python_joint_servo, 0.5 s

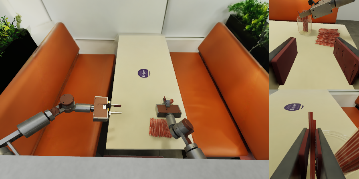R joints 101 -90 -108 -72 -44 21 52, 566 -220 119, 93 0 -37, 0 -100 0, 6. L joints -101 -71 133 -83 -98 43 88, 453 98 181, 14 -95 -29, -99 -14 1, 45. Torso joints 217. Base. Camera 62 0 921, 60 0 -80, 2 -100 1
right.servo_j([1.765, -1.573, -1.881, -1.252, -0.766, 0.375, 0.903])
right.gripper.move(0.006)
left.servo_j([-1.758, -1.239, 2.321, -1.451, -1.715, 0.751, 1.529])
left.gripper.move(0.045)
torso.move(0.217)
base.move(0.000, 0.000, 0.000)

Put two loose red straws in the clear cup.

right.gripper.move(0.021)
